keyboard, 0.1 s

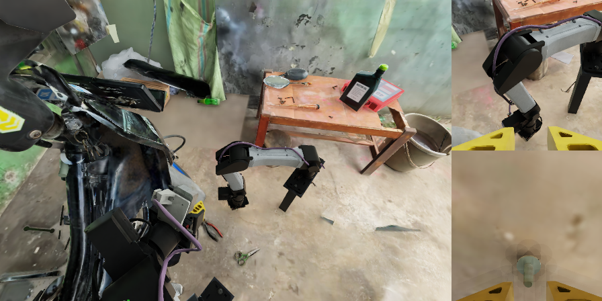R 60 1115 423, -1 100 0, 96 1 26, 18. L -71 461 182, 46 38 80, 87 -1 -50, 18. Camera 1151, 0 81 58, 100 0 0

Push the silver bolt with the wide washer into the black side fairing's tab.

R> a1 f3 x6 L> x1
